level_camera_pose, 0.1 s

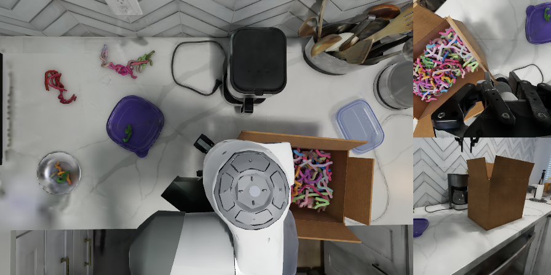R 51 605 -27, 2 100 2, -78 0 63, 35. Camera 967, 3 100 3, 100 -3 0
R513651243502600502422500563035

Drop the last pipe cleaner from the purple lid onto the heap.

R503653245500600500421500561035
